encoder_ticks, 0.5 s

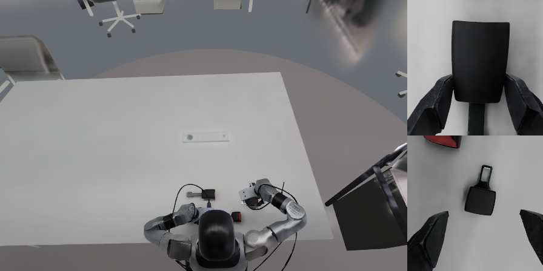R joints -78 -80 86 -16 19 22 61, 248 -198 105, -1 10 -100, 98 22 2, 75. L joints -34 53 -53 -41 -12 64 -46, 164 48 26, -5 -46 -88, -100 1 5, 49. Camera -91 28 1240, 53 2 -85, -1 -100 -3
1163,1135,3022,1862,2264,2302,2743,75,1660,2647,1443,1583,1908,2775,1522,49

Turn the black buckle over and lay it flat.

1203,1221,3000,1854,2213,2570,2738,76,1666,2645,1441,1608,1924,2752,1541,28
